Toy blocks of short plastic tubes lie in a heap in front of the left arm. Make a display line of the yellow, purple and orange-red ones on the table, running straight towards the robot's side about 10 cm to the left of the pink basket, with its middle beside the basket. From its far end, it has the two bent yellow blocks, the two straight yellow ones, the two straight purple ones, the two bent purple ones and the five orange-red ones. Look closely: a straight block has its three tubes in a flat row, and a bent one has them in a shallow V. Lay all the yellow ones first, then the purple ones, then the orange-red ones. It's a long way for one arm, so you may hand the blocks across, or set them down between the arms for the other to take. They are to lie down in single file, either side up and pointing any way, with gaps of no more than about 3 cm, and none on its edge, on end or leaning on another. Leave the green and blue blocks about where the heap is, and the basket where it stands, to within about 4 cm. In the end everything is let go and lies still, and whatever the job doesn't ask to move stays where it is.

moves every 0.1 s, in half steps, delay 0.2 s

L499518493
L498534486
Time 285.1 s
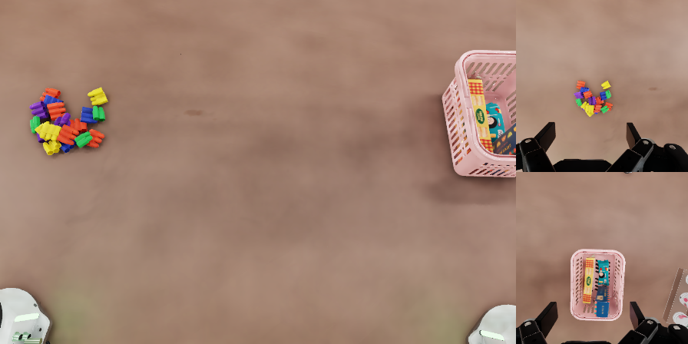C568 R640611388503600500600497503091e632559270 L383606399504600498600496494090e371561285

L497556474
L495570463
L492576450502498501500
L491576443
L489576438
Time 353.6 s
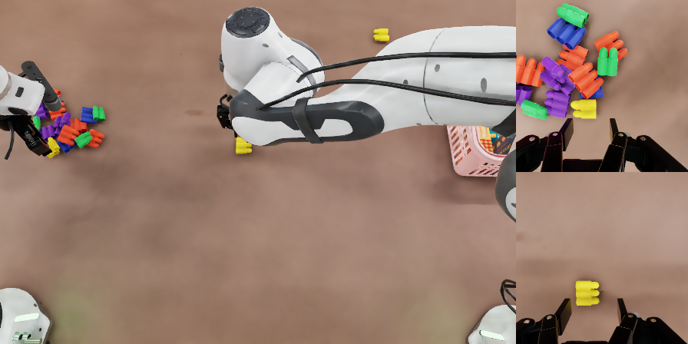C568 R495710360499600499600501502062e583593296 L373711352498600496561498421051e370558276

R483504490 L485496513509502495500
R483504490 L484498515509502495500
R486500491 L491496515509500495500
R489498495 L495496515509500495500
R493494497 L499494517506500496500
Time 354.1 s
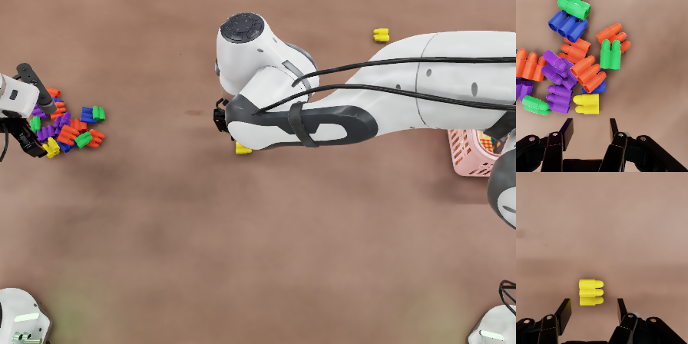C568 R493712359499600499600501502062e582594296 L371712351498600496560498420051e369558276

R495494497 L501494518506500496500
R495494497 L501492518506500496500
R495494497 L501492518506500496500
R495494497 L501494516506500496500
R495496497 L503494512
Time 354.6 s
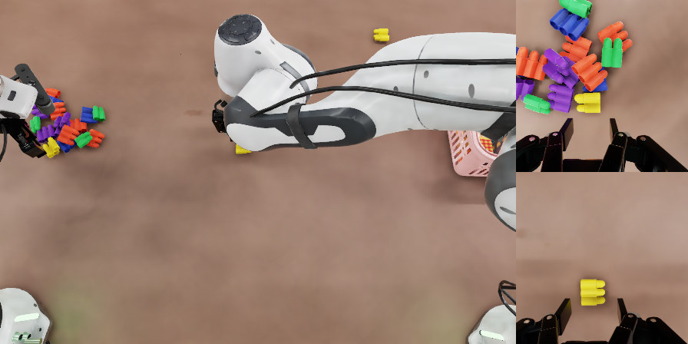C568 R493712359500600500600500501062e582595296 L370712352499600498560499420051e369558276

L504496506
L503498503
L504498502
hold
hold
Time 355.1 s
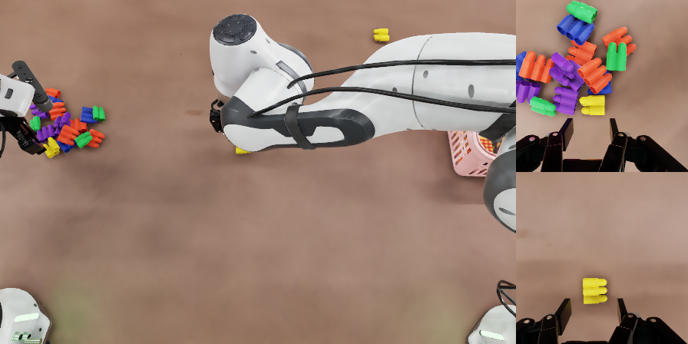C568 R492711358501600500600499500062e582595296 L370711353500600500560500420051e369558276

hold
hold
hold
hold
hold
hold
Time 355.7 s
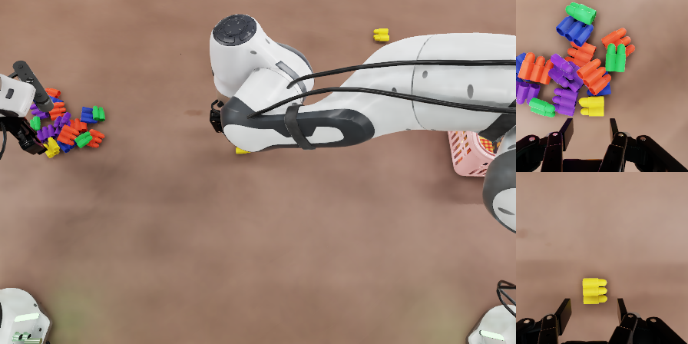C568 R492711358501600500600499500062e581596296 L371711353500600500560500420051e369558276

R499512502502496501500 L510500511500498500509
R497526505504494502500 L520500523500498500509
R497540505504494502500 L524514533502498501509
R493552506503494503500 L525528536
R493554506503496503500 L516544527
R493550506 L509556519
R494538504501496503500 L504558506
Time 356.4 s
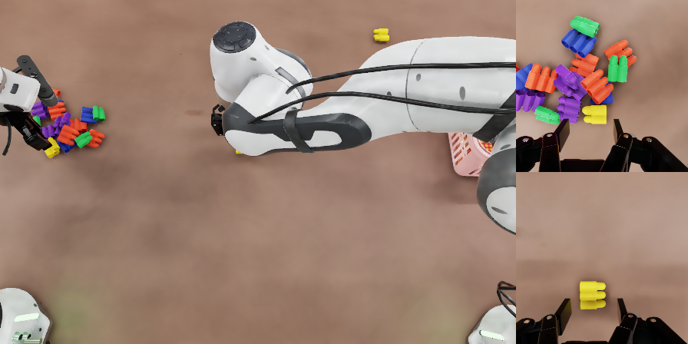C568 R493718358501600500600499502062e580598297 L374711357501600502560501420060e369559278

R493528501 L501552498495498502500
R492516503 L501540498
R491508505 L499526502
R492504507 L499518506
R492502507 L499514506
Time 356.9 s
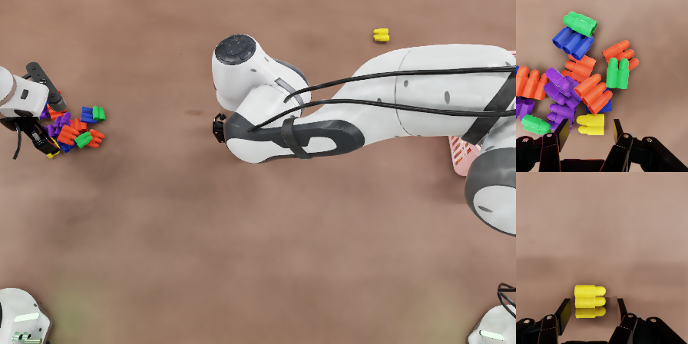C568 R493722357502600500600498502062e580601298 L375717356501600500561499421060e369561283

R495502506 L499516506
R497504505 L497516505
R500504504 L499516506
R503502503 L500512504
R502500501498500499460 L500508504500502500460
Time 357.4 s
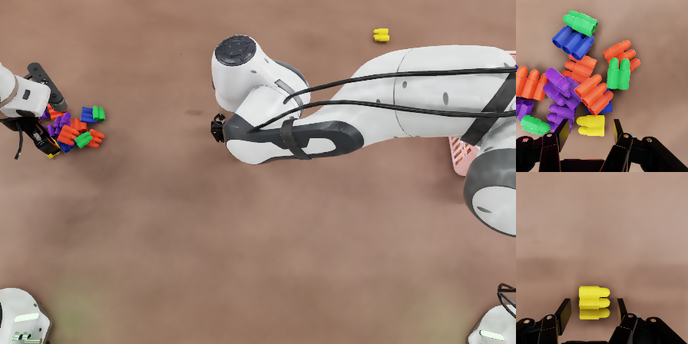C568 R491722358500600501600500503062e579601298 L375718357500600500561500421060e368561284

R502500501498500499460 L499504502500502500460
R500498500498500499460 L498500499500500500460
R501498498498500499460 L496496498500500500460
R502500496498500499464 L497496497500500500464
R502500496498500499464 L497496497500500500464
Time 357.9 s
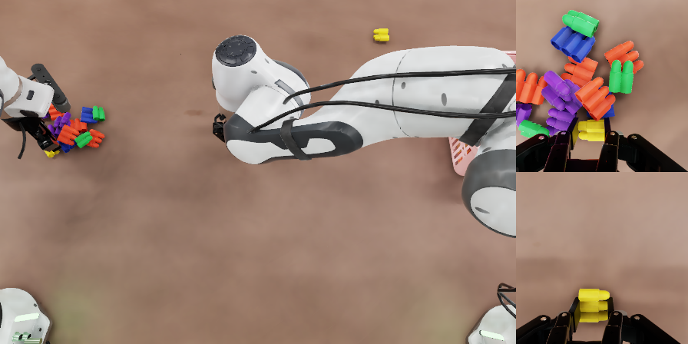C568 R492723359500600501600500504036e579601298 L375719357500600499561499421036e368562286

R502500496498500499464 L497496497500500500464
R502498496 L497496497
R502498496 L497496497
L499496497
L499496497
R499490497 L502488496
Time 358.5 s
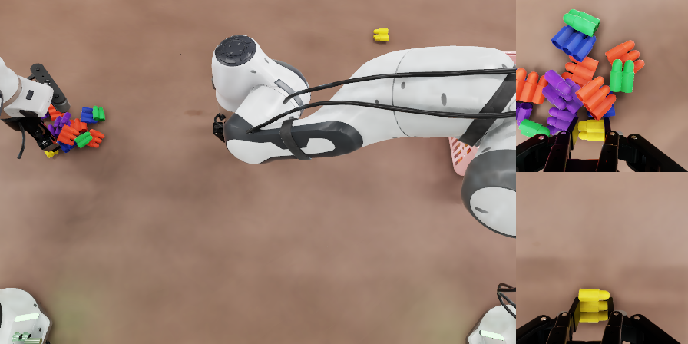C568 R492723359501600501600499504036e579601298 L375719357500600499561499421036e368562286

R499482497 L502482496
R499464497 L502466496
R500448496 L502452496
R503424495 L503434495
R504406491 L503420495
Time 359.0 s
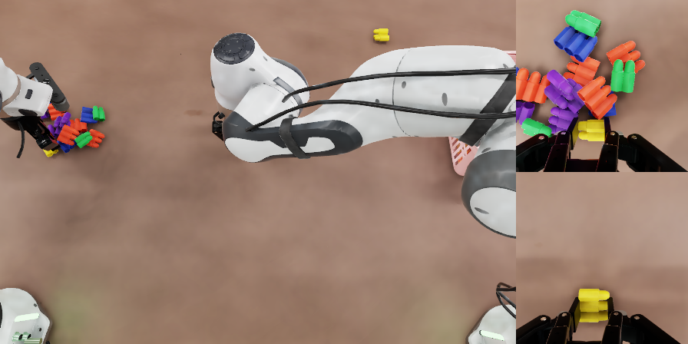C568 R491719360501600501600499504036e580599297 L374717358499600500561500421036e369561283

R505396489 L505412494
R506396487 L506410492
R507424485 L509432491
R507456485 L510456492
R507482485 L513480491
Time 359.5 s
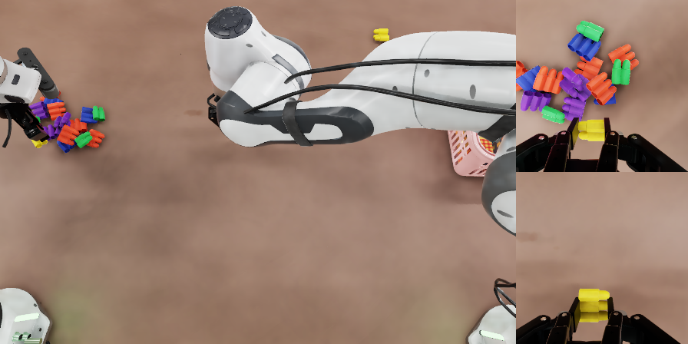C568 R491704360501600502600499504036e581595295 L373704358498600500561501421036e370558274

R507496485 L514494489
R507500485 L514498489498500495490
R507500485 L514498489498500495490
R508498488 L511498490
R506496492 L506496492
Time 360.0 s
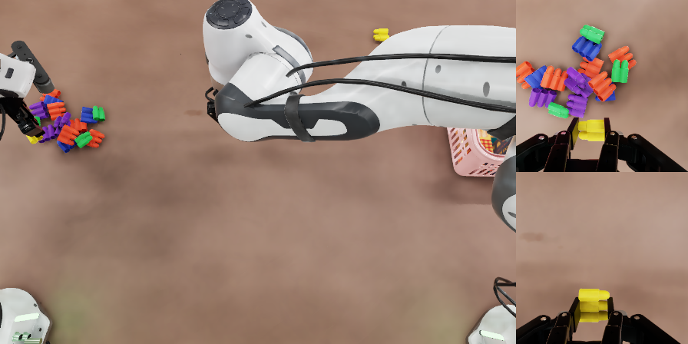C568 R491703359501600501600499504036e582593294 L374702358499600500561500421036e371557271

R506492496 L503496495
R504492500 L500494496
R504492502 L499494497
L500496500
hold
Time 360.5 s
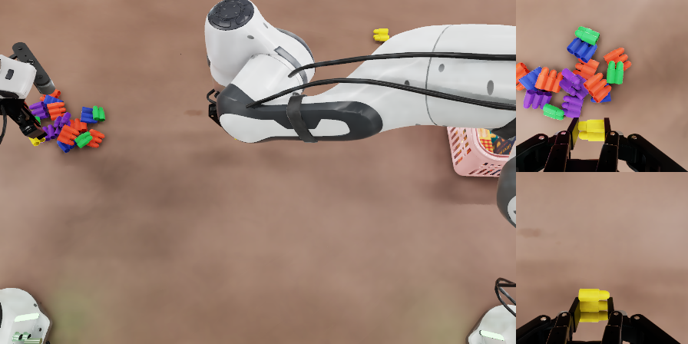C568 R492702358501600500600499504036e583592294 L375702357500600499561500421036e371557270

R496504500
R496504500
R497504503
R497502503
R497502503
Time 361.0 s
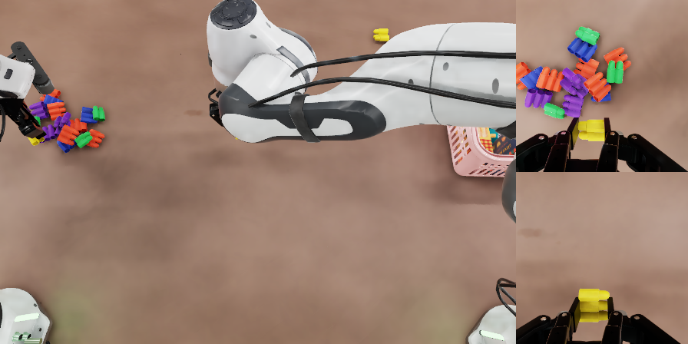C568 R492702358501600500600499504036e584591294 L375702357500600500561500421036e371557269

R497502503
R497502503
R497502503
R497502503
R497502503
R497502503
R497502503
R516504512 L523502502498498499490
R535506520 L546504501497494501490
R556506532 L572506502495490502490
R575508537 L587506507495486502490
R587506536 L593506512494484504490
R591502531 L591508518492482503490
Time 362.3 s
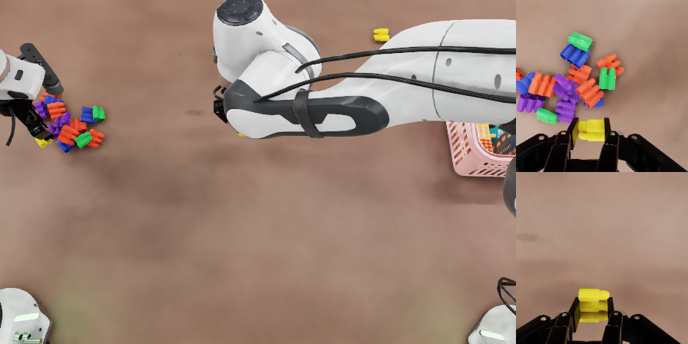C568 R498704364500600500600500504036e586590296 L385702355499600498564499423036e373557270

R593496528500502500490 L589512522491480505490
R593492523 L587514523491480505490
R594492521 L586516524490480507490
R592492521 L583518525490480508490
R592494521 L583518525490478508490
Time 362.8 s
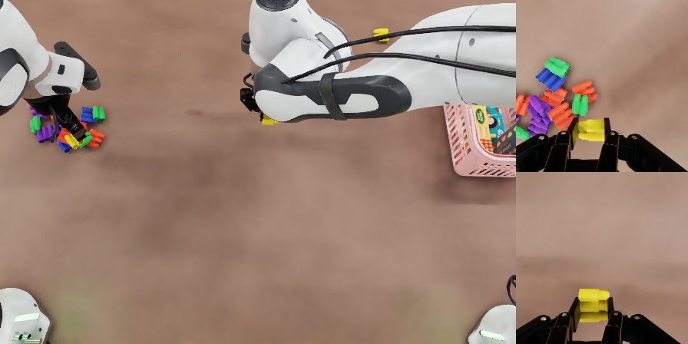C568 R512706372499600500600501503036e592588298 L402702355499600493573496432036e376558274

R591494522 L584518528490476508490
R591494522 L584518528490476508490
R591494522 L586518529490476508490
R591494522 L586518529489476510490
R589494522 L586518529489476510490
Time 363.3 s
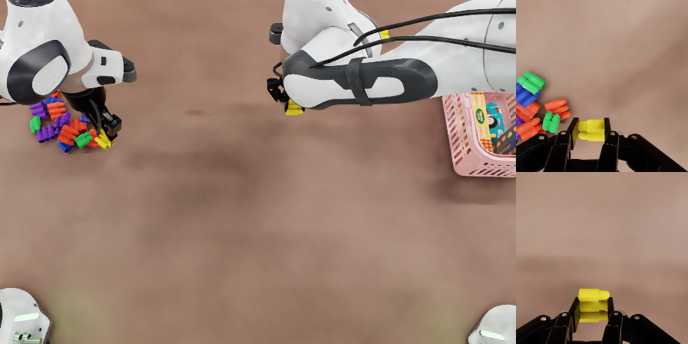C568 R526707379500600500600500503036e598585300 L420702355498599486583494444036e379561282

R589496522501502498490 L586518529489476510490
R587496521 L585520531490474511490
R587496523 L585522531490474511490
R587494523 L585522531490474511490
R587494523 L585522531490474511490
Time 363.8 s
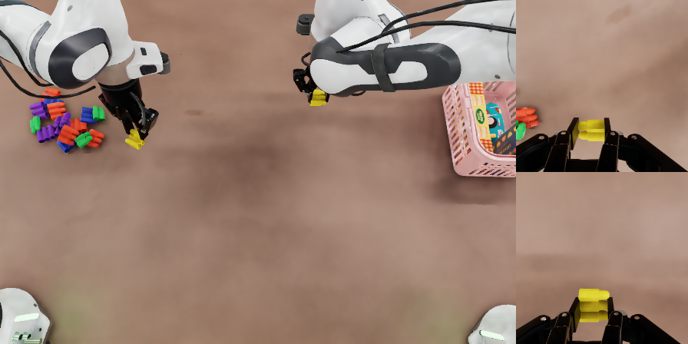C568 R539708385500600500600500502036e603583301 L435702355498598479590493457036e382565290

R587494523 L587522531490474511490
R585494522 L587524531491474509490
R585494522 L587524531490476508490
R585494522 L588524530490476508490
R585494522 L590524529490474508490
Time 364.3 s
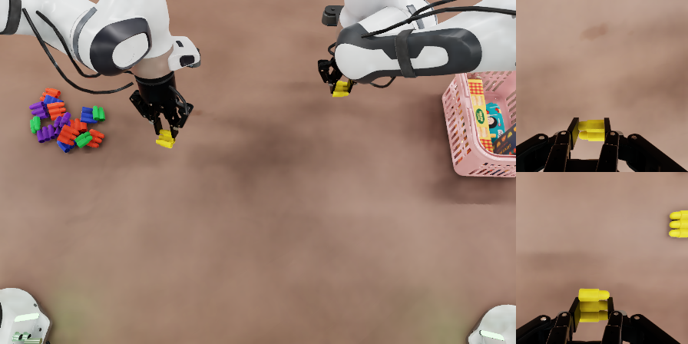C568 R554709393500600500600500502036e608583303 L452703356498596473596494471036e388572299

R585494522 L593524528490474508490
R583496521500502500490 L593524528490474508490
R582496523 L596526527490476507490
R580498522 L596526527490476507490
R579502524 L596528527490476507490
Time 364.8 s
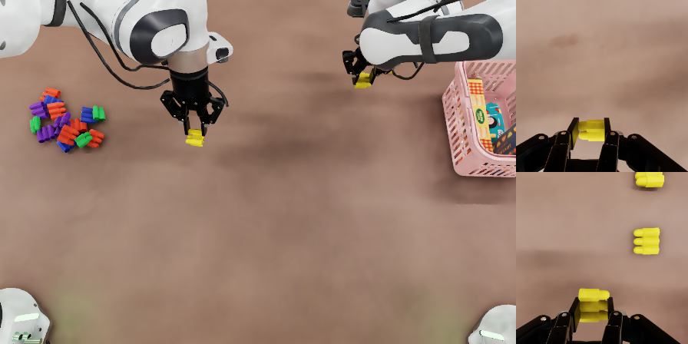C568 R570709400500600500600500501036e613583305 L470703357498594467599497485036e396581307

R579506525 L594530526490476507490
R572516525 L591538527491478505490
R565526526 L585544526491480505490
R544526518 L561542526494484504490
R526536514 L543552526496488505490
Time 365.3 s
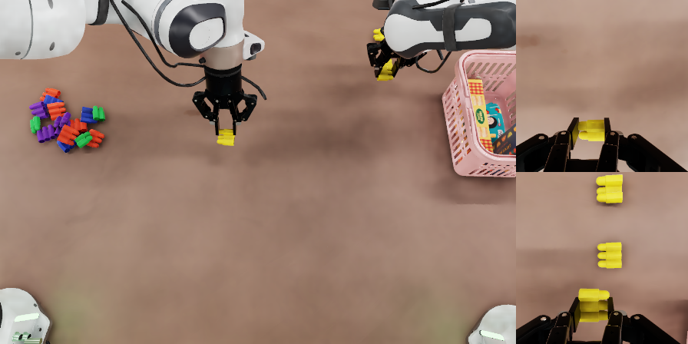C568 R583710405500600500600500501036e617584307 L485705357500593463600498495036e403590311

R513540510 L527558528498490504490
R505538509501500498490 L517556525498490504490
R503534508 L509556524500490504490
R505530509 L505552522500492504490
R505524509 L503548521501492503490
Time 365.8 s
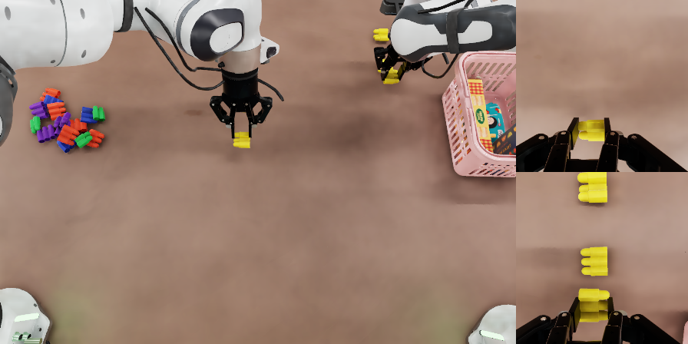C568 R586717405500600500600500500036e618586309 L491711358501592461600498498036e408598314

R505522509 L503546521503494503490
R505514509 L503540521503494503490
R503514508 L501540521503494503490
R504516506 L502542519503494503490
R502518505 L502546519501494503490
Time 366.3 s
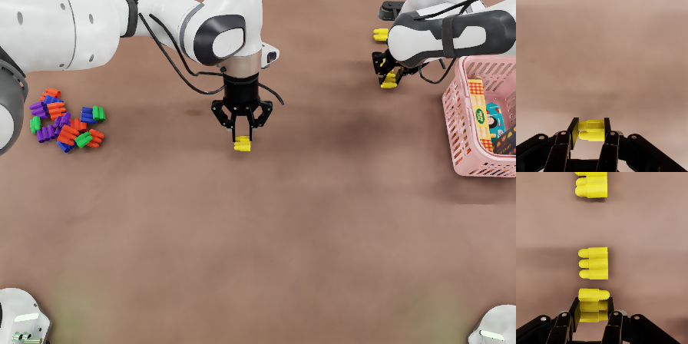C568 R586720406499600500600501500036e618588311 L491714358500592460600499498036e409600315

R502516505 L501542521501494503490
R504512506 L503538521504494502490
R504508506 L502532523504494502490
R506504507 L503528521504494502490
R506502507 L501528521504494502490
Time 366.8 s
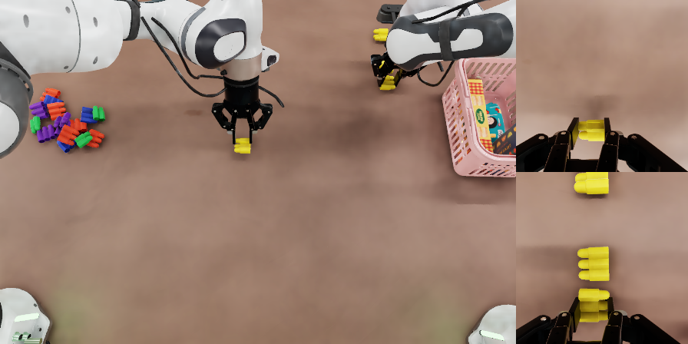C568 R586722405499600500600501500036e618589311 L491716358500591459600499498036e410602316

R506502507 L501528521504494502490
R504502506 L501526518
R502504505 L501520512
R501502503 L503510508
L502502505
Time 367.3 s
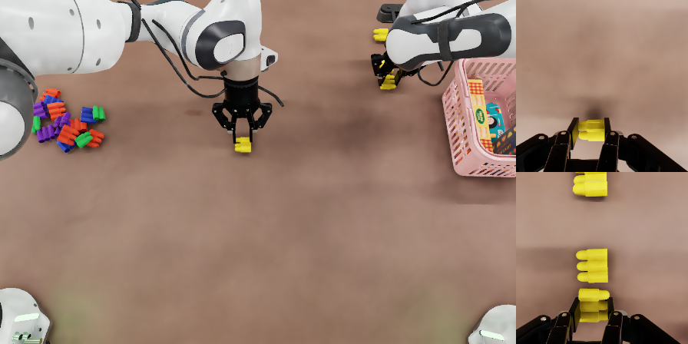C568 R586722406500600501600500501036e617589312 L492720360501592460600499501036e410603316

L499496502
L497498501
L494498499
L494498499
L494498499
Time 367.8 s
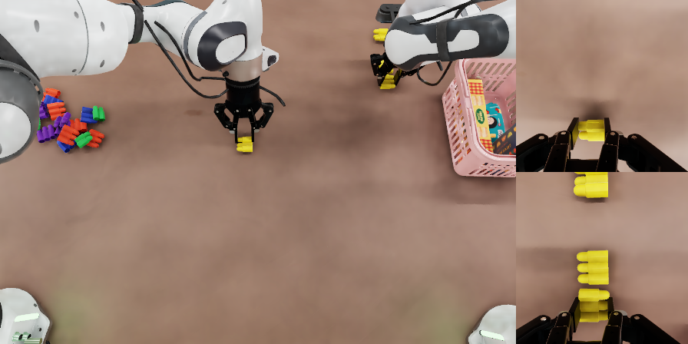C568 R586722406501600501600499501036e617590312 L492720360501592460600499501036e411605317

L494498499
L494498499
L494498499
L494498499
L496498498
L496498498
L496498498
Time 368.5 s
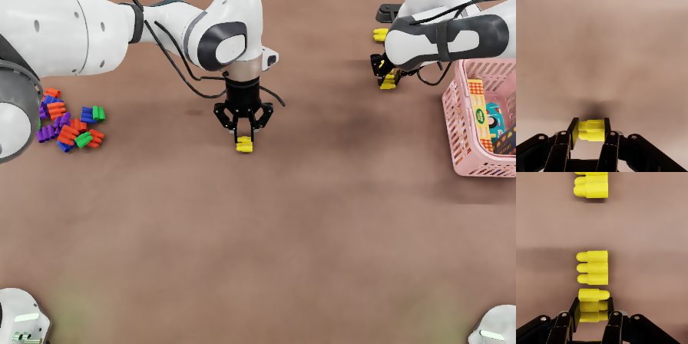C568 R586722407501600501600499501036e617590312 L492720361501592461600499501036e411605317

L497498497
L497498497
L497498497
L497498497
R501496498497500501515 L497498497
R501494498497500501515 L497498497
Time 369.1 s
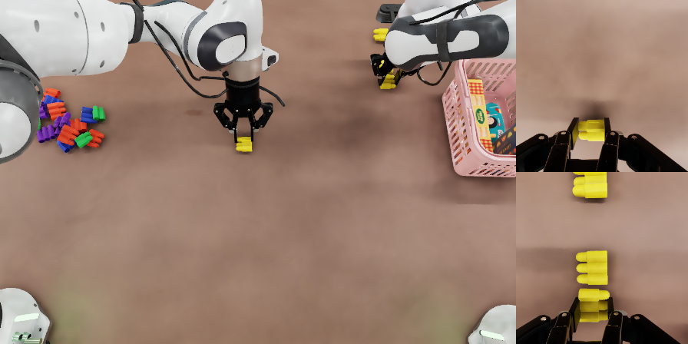C568 R586722407501600501600499501036e617590312 L492720361501592461600499501036e411605317

R501494498497500501515 L497498497499500502515
R499494497499500502508 L497498497499500502515
R499494497 L498498499500500500515
R499496497 L500498500500500500510
R499496497
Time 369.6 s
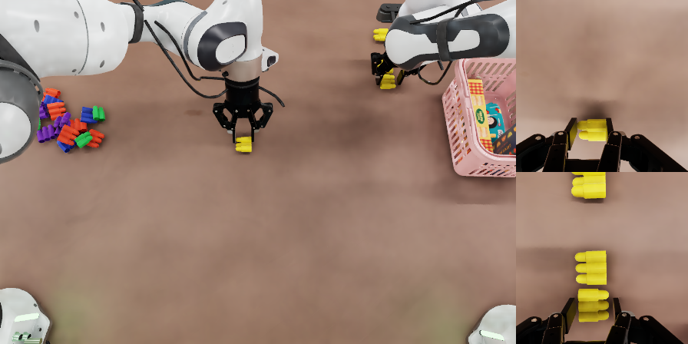C568 R587722407501600501600499500051e617590312 L492720360500592461600500501051e411605317

R497496497
R497496497
R495496496
R497496497
R497496497
R499496497
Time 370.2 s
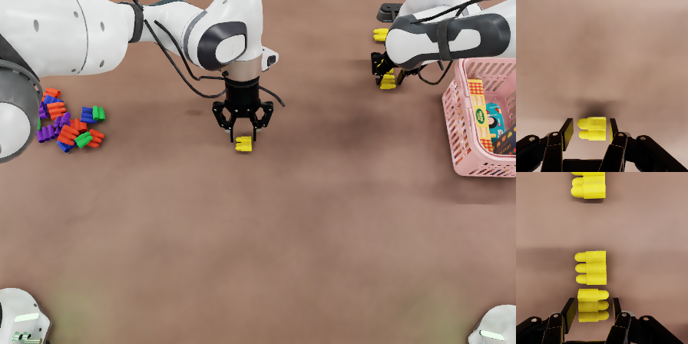C568 R587722407501600500600499500051e617589312 L492720360500592461600500501051e410604316

R499482497 L500478509
R501468498 L500456520
R495446496 L482440529
R492430494 L465432537
R473434483499500502511 L441446537502498496500
